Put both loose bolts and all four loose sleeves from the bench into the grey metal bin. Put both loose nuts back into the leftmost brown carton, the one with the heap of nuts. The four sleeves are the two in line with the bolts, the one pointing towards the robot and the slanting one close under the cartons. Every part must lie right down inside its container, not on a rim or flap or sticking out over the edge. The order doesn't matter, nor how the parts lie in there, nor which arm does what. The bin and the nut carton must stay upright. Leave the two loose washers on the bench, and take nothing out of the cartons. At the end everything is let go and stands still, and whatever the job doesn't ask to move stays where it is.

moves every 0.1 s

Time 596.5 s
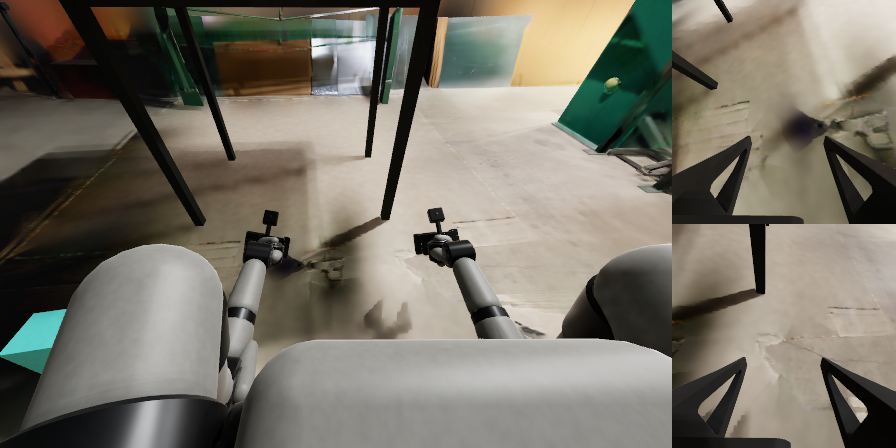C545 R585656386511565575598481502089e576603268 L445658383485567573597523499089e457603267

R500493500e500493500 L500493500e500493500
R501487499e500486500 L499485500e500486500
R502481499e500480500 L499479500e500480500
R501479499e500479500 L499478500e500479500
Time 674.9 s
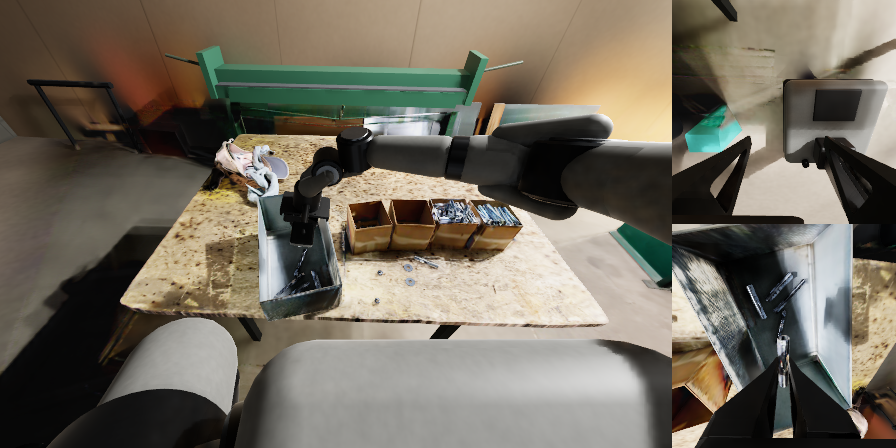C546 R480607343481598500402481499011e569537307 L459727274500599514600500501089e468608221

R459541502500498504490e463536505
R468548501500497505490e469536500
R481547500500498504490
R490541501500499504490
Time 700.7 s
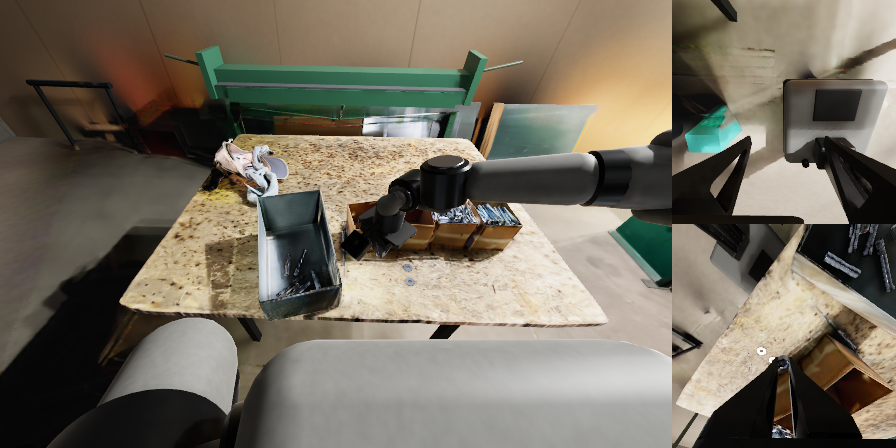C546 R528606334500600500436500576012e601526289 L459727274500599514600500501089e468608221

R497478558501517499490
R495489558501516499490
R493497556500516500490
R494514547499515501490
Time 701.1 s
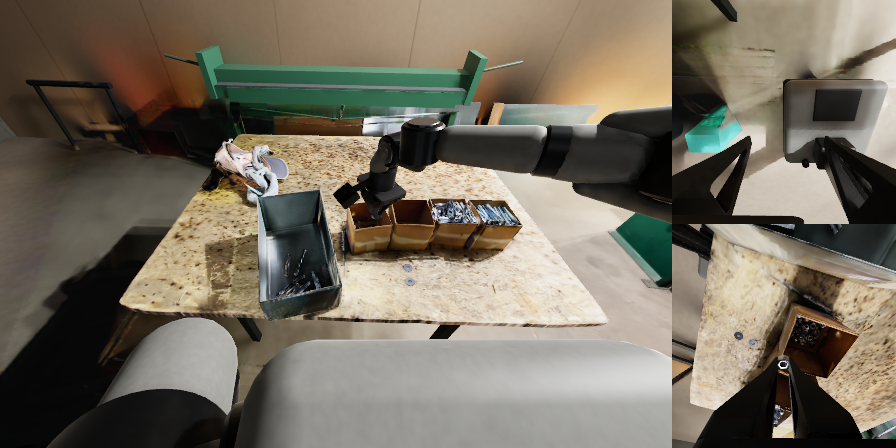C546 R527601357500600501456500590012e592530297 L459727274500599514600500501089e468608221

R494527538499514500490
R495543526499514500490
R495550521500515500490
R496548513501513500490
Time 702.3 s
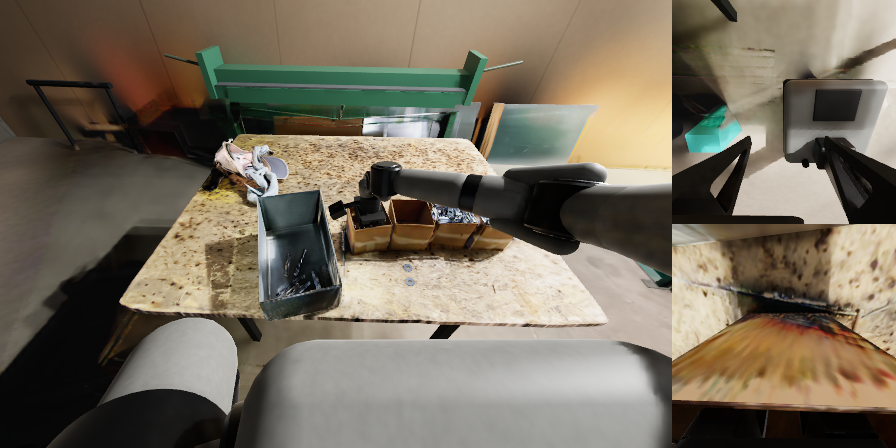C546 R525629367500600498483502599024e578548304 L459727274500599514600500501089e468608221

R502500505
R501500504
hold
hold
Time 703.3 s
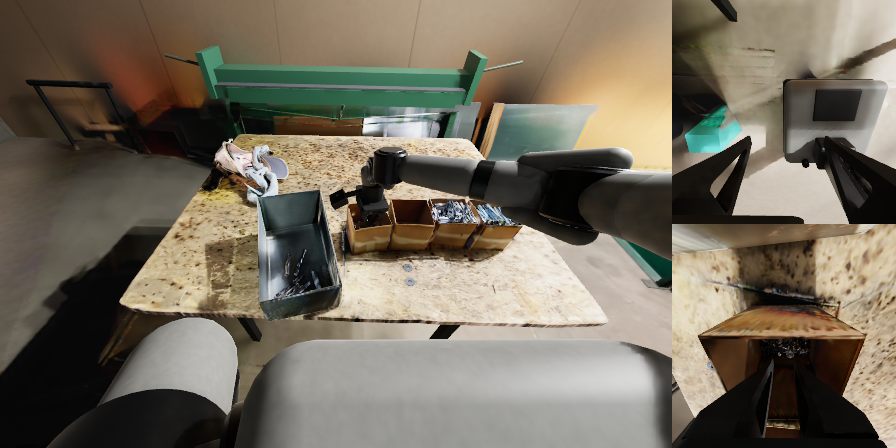C546 R526617368500600500483500599024e582542303 L459727274500599514600500501089e468608221

R507436481500500499540
R511441473500500499540
R516454460498500499540
R520465453498501499533
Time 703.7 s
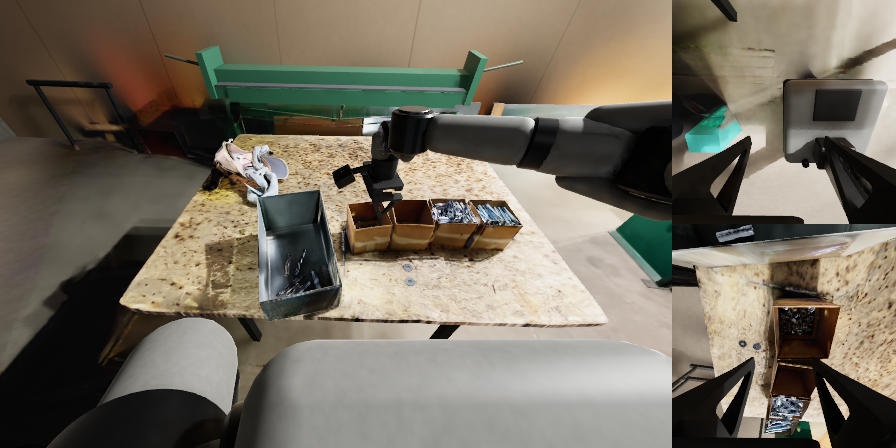C546 R529595357500600502483498599075e591528298 L459727274500599514600500501089e468608221

R520477453498501499521
R517485458498501499509
R513496470
R509504479
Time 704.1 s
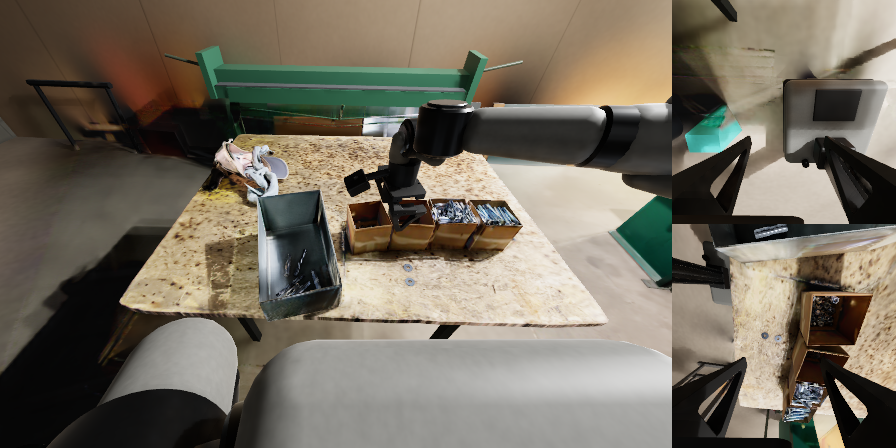C546 R535590344501600502484499599089e599522291 L459727274500599514600500501089e468608221

R505505488
R502504492
R500502495
R500501495
R500501495
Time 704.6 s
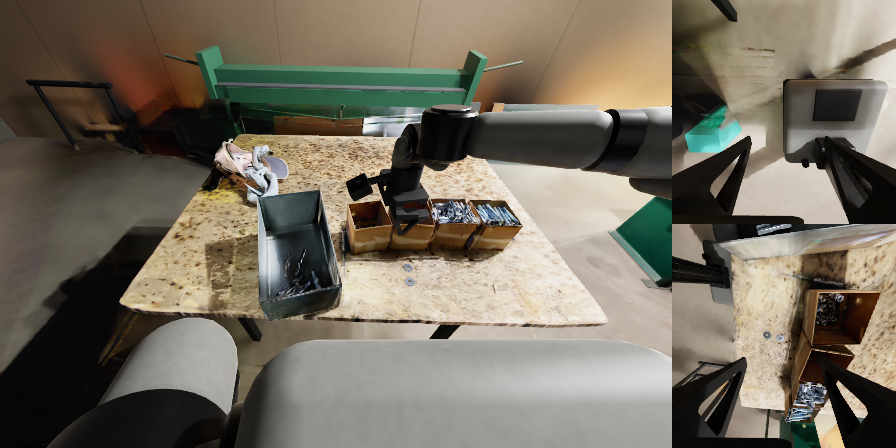C546 R535591342501600501484499599089e600522290 L459727274500599514600500501089e468608221

R500502495
R500501496
R500500498
hold
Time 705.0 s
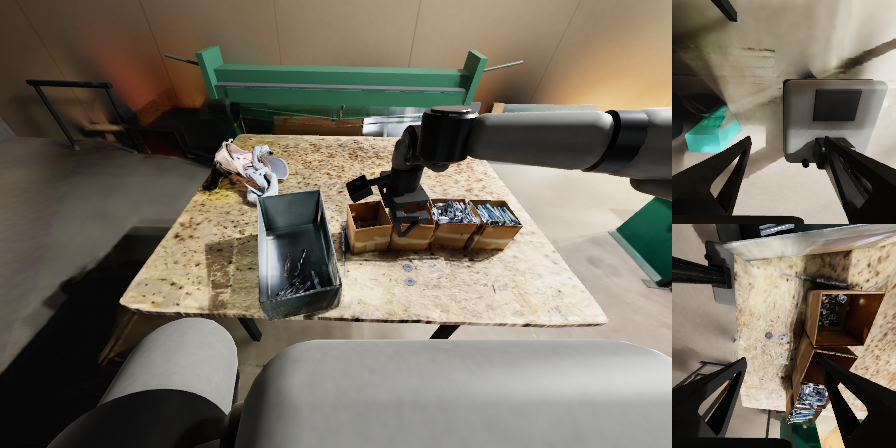C546 R535591341501600500484500599089e600522290 L459727274500599514600500501089e468608221

hold
hold
hold
hold
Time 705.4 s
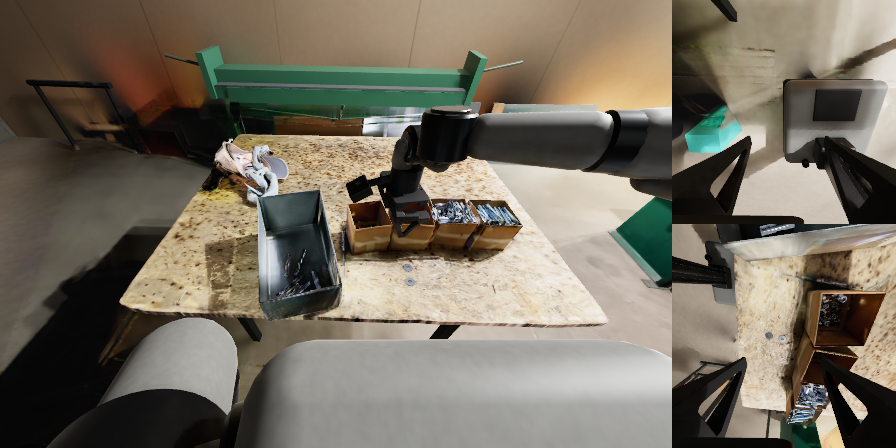C546 R535591341501600500484500599089e600522290 L459727274500599514600500501089e468608221

hold
hold
hold
hold
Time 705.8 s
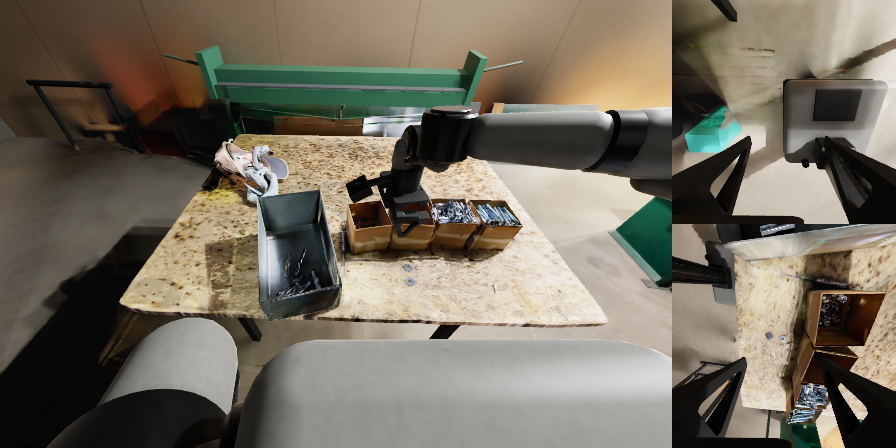C546 R535591341501600500484500599089e600522290 L459727274500599514600500501089e468608221

hold
hold
hold
hold
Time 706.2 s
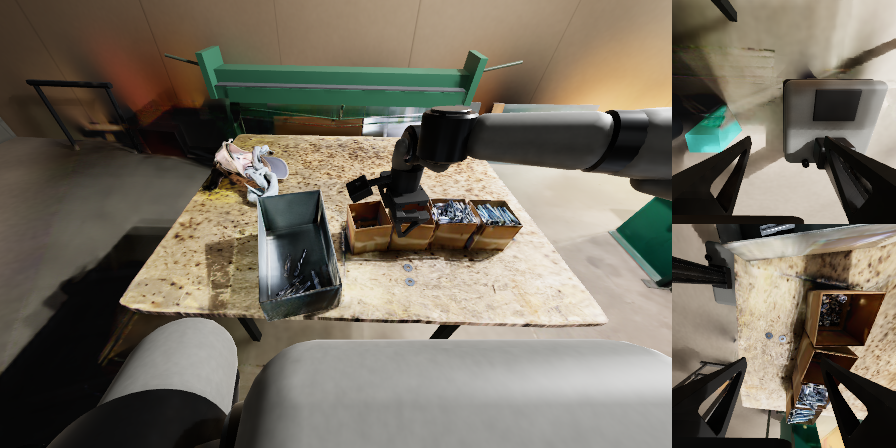C546 R535591341501600500484500599089e600522290 L459727274500599514600500501089e468608221

done
